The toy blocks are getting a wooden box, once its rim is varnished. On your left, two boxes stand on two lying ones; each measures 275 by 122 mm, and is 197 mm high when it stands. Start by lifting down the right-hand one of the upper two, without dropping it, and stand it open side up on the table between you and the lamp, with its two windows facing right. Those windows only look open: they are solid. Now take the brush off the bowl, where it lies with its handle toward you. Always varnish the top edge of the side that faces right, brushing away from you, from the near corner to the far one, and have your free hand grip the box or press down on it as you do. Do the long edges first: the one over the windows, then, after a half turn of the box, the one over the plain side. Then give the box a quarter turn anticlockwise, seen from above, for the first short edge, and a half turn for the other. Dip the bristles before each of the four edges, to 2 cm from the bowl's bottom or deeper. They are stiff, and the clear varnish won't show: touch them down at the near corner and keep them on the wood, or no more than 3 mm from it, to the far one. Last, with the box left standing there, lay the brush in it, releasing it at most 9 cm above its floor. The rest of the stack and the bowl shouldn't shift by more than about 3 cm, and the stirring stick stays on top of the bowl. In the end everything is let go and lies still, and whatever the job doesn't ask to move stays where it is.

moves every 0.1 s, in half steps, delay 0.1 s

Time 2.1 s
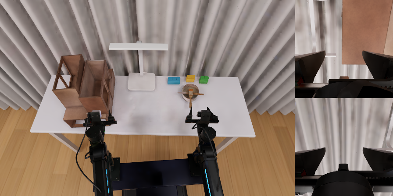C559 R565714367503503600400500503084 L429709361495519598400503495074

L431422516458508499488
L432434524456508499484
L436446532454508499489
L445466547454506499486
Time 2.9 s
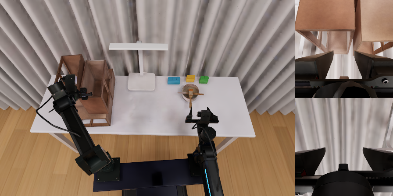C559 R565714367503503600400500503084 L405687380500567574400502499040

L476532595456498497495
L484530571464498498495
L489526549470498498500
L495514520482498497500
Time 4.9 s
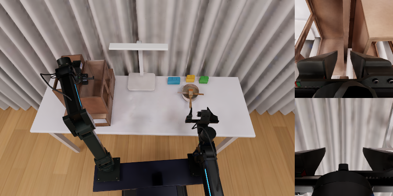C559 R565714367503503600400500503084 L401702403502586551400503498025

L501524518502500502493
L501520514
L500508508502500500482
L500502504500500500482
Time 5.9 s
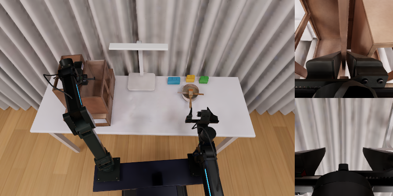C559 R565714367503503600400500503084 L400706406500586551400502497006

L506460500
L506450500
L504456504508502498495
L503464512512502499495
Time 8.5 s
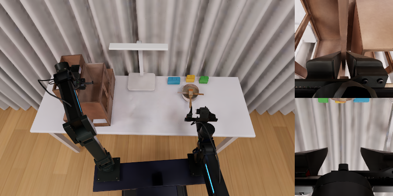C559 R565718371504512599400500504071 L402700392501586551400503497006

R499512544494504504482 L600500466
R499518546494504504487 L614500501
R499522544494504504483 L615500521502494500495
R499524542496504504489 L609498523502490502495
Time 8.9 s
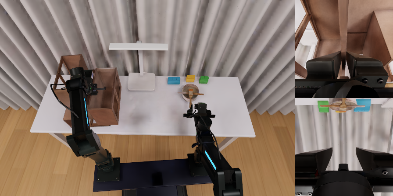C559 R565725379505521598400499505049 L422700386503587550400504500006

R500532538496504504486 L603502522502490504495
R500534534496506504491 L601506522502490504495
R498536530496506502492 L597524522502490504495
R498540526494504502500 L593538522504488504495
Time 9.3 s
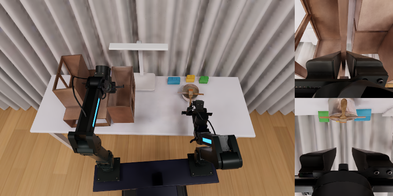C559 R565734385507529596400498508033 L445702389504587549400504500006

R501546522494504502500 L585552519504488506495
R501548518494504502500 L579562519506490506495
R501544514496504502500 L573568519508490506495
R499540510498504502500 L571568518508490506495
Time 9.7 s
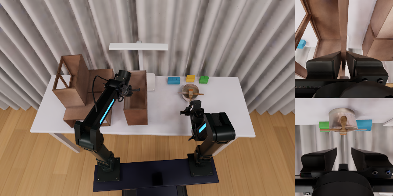C559 R565744389508535593400499509030 L464714390503588548400504500006

R500534506498504502500 L549564519510490507495
R500528504 L527562520510490507495
R500520504498502502500 L501552518509490509495
R500516502 L487542517511490511495
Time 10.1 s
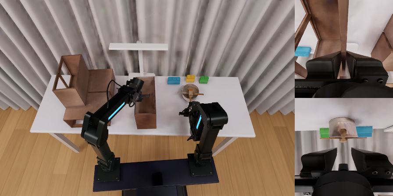C559 R565751390509537592401499510030 L475728390504588547400505499006

R500510500 L483516517511492511495
R500508498 L485498517511494509495
L489488517510494507495
L487488515509494509495
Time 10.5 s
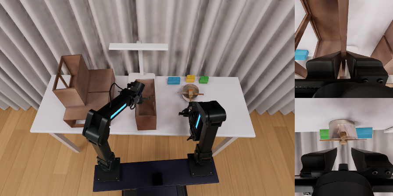C559 R564752390509538592401498511030 L475733390503588548400504498006

L485490511507494508495
L485490511507494508495
L487490511508494506495
L491492509506496504495
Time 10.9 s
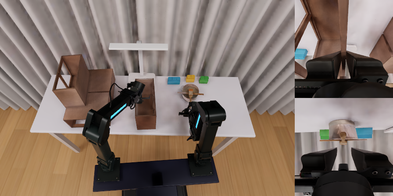C559 R564752390509538592401498511030 L474733391500587549400502497006

L498494506
L500496502
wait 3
R503512508 L500506502
R505526516 L500514500
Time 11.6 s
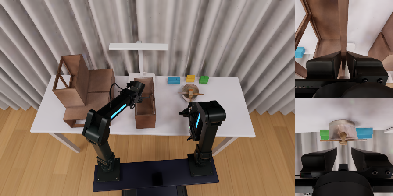C559 R565753390510538592401498511030 L474733392499586551400501496006

R505530524 L500522500
R502528526 L498530498
R501524524 L496524496
R501520520 L496516496
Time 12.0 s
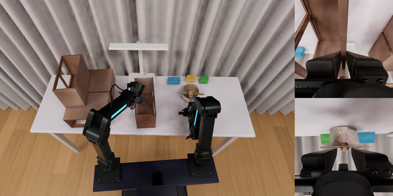C559 R566759394511539592401498512030 L474735392499586552400502496006

R499508512502500500470 L498508498
R500502504502500500469 L498508498
R498500502500498500483 L498508498
R500500502500498500484 L498508496
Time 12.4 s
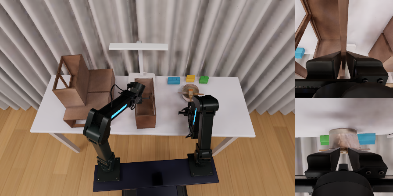C559 R566761396510538592401498512016 L474735392499586552400501496006

R500500502500498500484 L498508496
R500500500500498498484 L498506498
R498488498 L498506498
R498474496 L498506498
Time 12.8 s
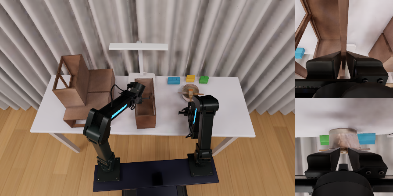C559 R566761396510538592401498512016 L474735392499586552400502495006

R498464496 L498504498
R498466494 L498504496
R498474494 L498504496
R498480494 L498504496
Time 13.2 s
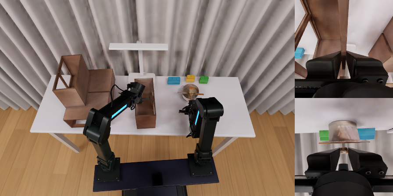C559 R566754395510537592401498512016 L474736393499586552400502495006

R498486496
R500486496
R500486496
R500484498
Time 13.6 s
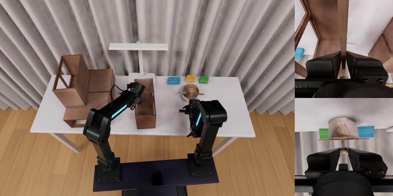C559 R565751394509538592401498511016 L474736392499586552400502495006

R500484498
R500490498
R502496498
hold
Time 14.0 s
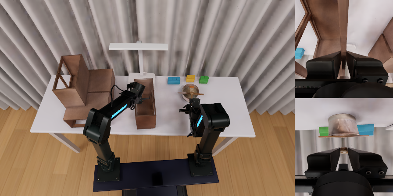C559 R565749394509538592401498511016 L474736392499586552400502495006

R502496502
R502496502
R502496502
R502496502
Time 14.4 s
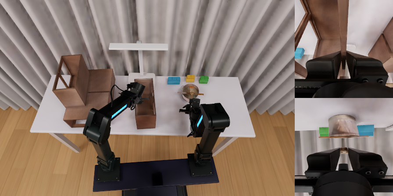C559 R565749394510538592401498511016 L474736392499586552400502495006

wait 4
R504496504496496500490
R505492508490492497490
R509492515480482493490
R511496517473474490490
R513496517467470488490
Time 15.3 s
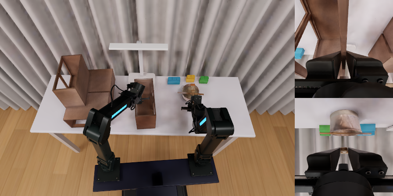C559 R568745397507542590400501507016 L474736392499586552400502495006

R511498517465466488490
R509496515463466488490
R509496515465466488490
R509492515465466488490
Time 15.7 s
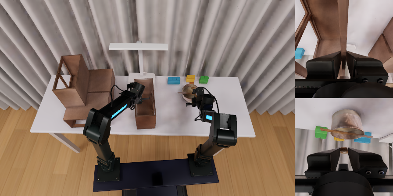C559 R572742402496559581401510488016 L474736392499586551400502495006

R511492515465466490490
R511494513465466490490
R511494513465466490490
R511492513465466490490
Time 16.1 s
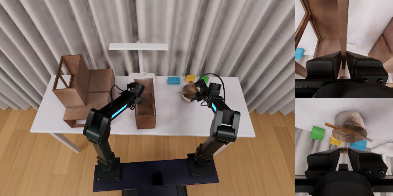C559 R576739408488574566406514468016 L474736392499586551400502495006

R511490513464466492490
R509492511464466492490
R509492509464466492490
R511490509464468492490
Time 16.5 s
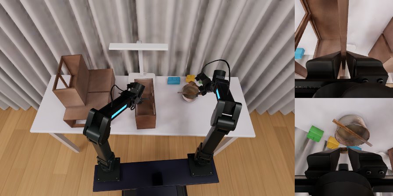C559 R579736413484586548416514448016 L474736392499586551400502495006

R516490507464470492490
R516490507462470492490
R514490505462468492490
R506516504463472490490
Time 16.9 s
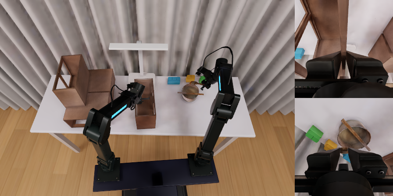C559 R584732418485595528428509431016 L474736392499586551400502495006

R496542504461474488490
R482580503467484486490
R474604500473492486490
R476590503483498491490
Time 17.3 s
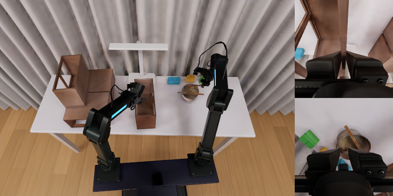C559 R584741421493599508438502421016 L474736392499586551400502495006

R482572505488502493490
R490538499494504500490
R494520496
R499492490498502506490
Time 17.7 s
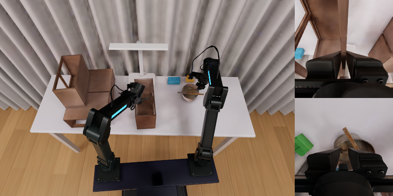C559 R582751422498600504439502421016 L474736392499586551400502495006

R501470486499502510490
R505432480503500516490
R508402474509500521490
R491398449509500523490
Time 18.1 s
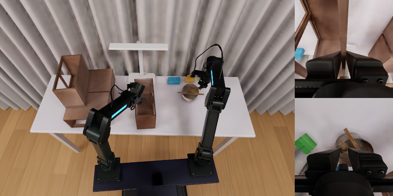C559 R584743421495600507438502422016 L474736392499586551400502495006

R472406430507500522490
R445430412503498520490
R434446402503500516490
R428454399503502514490
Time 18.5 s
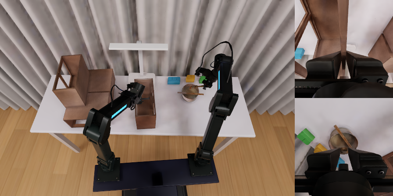C559 R580726408486598513437501422016 L474736392499586551400502495006

R428454405505502514490
R428454405505504514490
R430456403503504514490
R430454401503504514490
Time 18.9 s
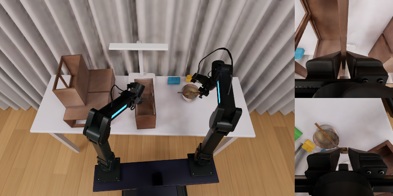C559 R569716389483597517437502423016 L474736392499586551400502495006

R430456399501504514490
R426456397499504514490
R424458397499504514490
R416466403497504512490
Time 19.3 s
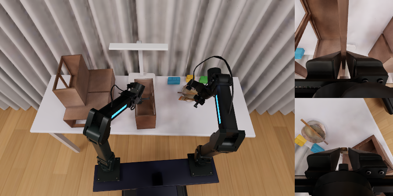C559 R557707372479595522436504424016 L474736392499586551400502495006

R408472408497504510490
R399484420496506508490
R396490427494510504490
R398504440492512502490
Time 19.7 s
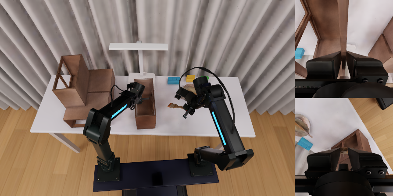C559 R539702356475594523437503423016 L474736392499586551400502495006

R403512448494512502490
R430526468496512502490
R455536483498510502490
R482524495498508500490
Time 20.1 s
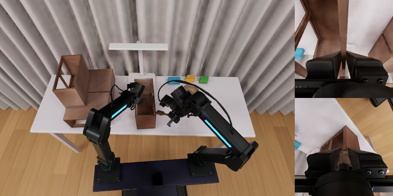C559 R523705347476594522435500424016 L474736392499586551400502495006

R492508498
hold
hold
hold
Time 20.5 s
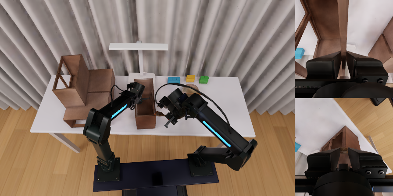C559 R522707347476594522433500426016 L474736392499586551400502495006

R500510492
R501522488
R500522492
R500516498
R497508512502504502490
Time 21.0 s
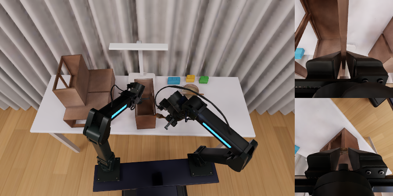C559 R522710346476595522433500426016 L474736392499586551400502495006

R497506520500506500490
R494504538500510500490
R491502552500514498490
R490500560500514500490
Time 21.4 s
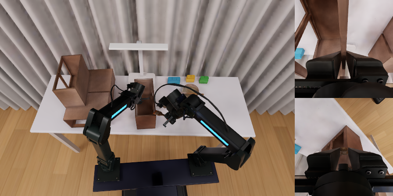C559 R521711351476594523430500429016 L474736392499586551400502495006

R490500562500514500490
R490500562500514500490
R490500562500512500490
R490500564500512500490
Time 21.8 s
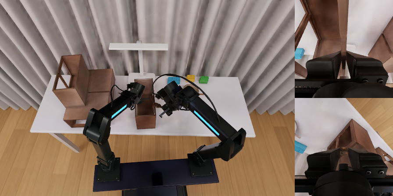C559 R519711362479595525424500435016 L474736392499586551400502495006

R490500564500512500490
R490500564500510500490
R492502564500510500490
R492502564500510500490
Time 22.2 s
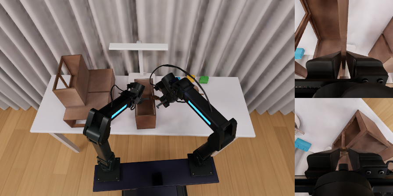C559 R517712374481595526419500441016 L474736392499586551400502495006

R492502564500510500490
R492502564500508500490
R494502566500508500490
R494504564498508500490
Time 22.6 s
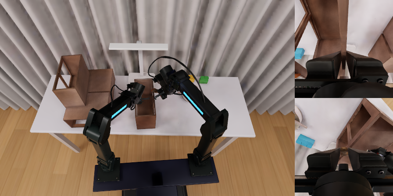C559 R515712387482594528416500445016 L474736392499586551400502495006

R494504562498508500490
R494506560498506498490
R494506562498506498490
R497506554498506498490
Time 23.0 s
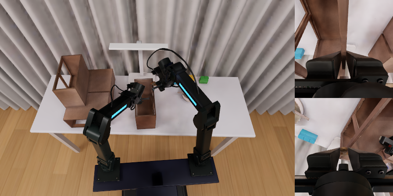C559 R513712399483594529414500449016 L474736392499586551400502495006

R499506544496506500490
R500494528498504500490
R501482518500502502490
R510470507504500504490
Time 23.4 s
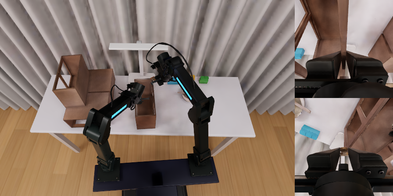C559 R512711408484594530412500452016 L474736392499586551400502495006

R518466499508500506490
R514478497506498504490
R502488498
R496502500
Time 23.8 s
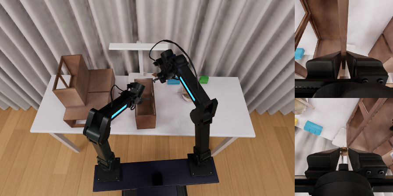C559 R515705408482592535412501453016 L474736392499586551400502495006

R498504498
R498504500
R498504500
hold
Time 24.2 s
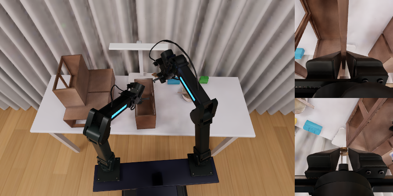C559 R515705408482592534412500452016 L474736392499586551400502495006

hold
hold
R518502503498496498490 L500498500500500500525
R538502504496494496490 L500500500500500500525
R574500509491486491490 L502500502500500500519
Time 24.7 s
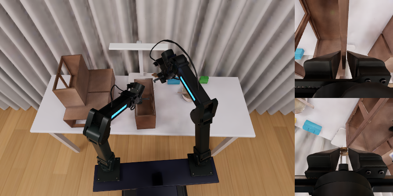C559 R516706408481592533413500450016 L473736392498586551400501495019

R597498512489480489490
R612506509485474489490 L502484502
R618516507485472487490 L502470500
R612530505485474489490 L508440500496500500500
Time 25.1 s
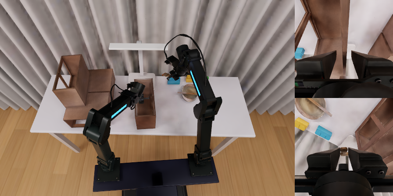C559 R536706412484595525418502442016 L474734392498586552400501496029

R610538505487476491490 L514420499492500500500
R604548506488478493490 L542450497478498499506
R602554508490478493490 L567494492462498498506
R598558508490480495490 L581522487454500497509
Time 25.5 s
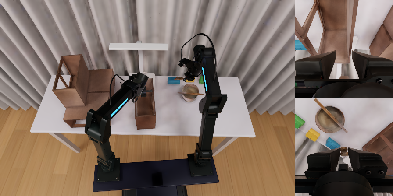C559 R557714414487598516426502433016 L480721395499588547400501496033

R598562510490480495490 L579520487454498497506
R596560510492482496490 L575514489456498497507
R593556512492482496490 L571516486456498497505
R572540508494486496490 L551516483464498500505
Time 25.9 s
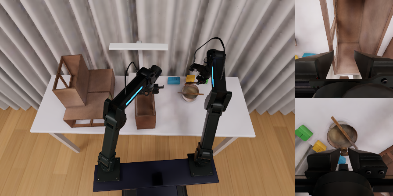C559 R576726416489599510433500426016 L496723396501597524400502496042

R552532501494488496490 L535514482472498500500
R520514497496492498490 L515510485482498501500
R504504496 L503508488490498501500
R498500496 L498506492494498500500
